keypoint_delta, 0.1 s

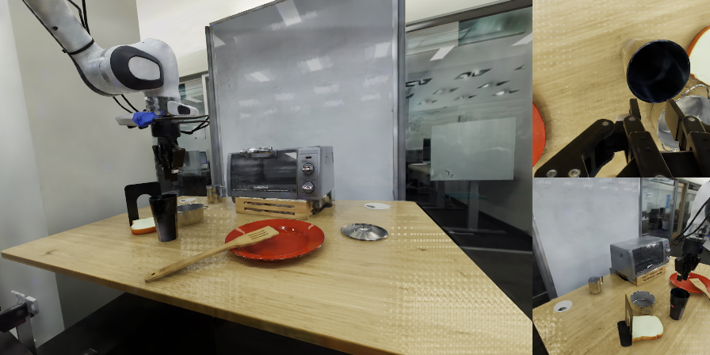R -284 62 633, -8 99 11, -78 -13 61, 30. Camera 250, -1 13 99, 100 7 0

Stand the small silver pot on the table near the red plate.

R513526548496498493503502487
